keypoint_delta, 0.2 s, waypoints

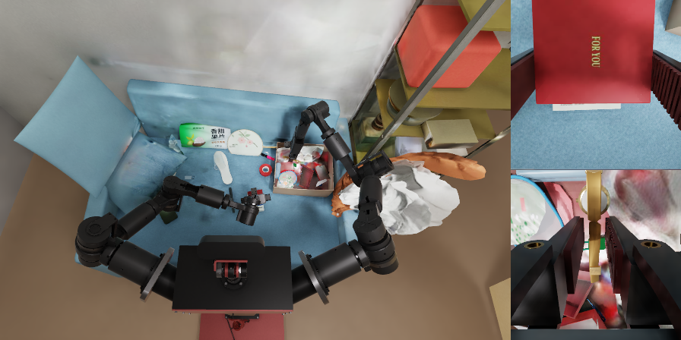R 206 1311 747, -5 100 4, 14 -3 99, 17. L 30 1414 561, 5 92 39, 98 -11 14, 76. Camera 1491, 2 89 46, 100 -2 0

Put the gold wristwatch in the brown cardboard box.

R500500500502500513498500487 L500500500483502497517498502
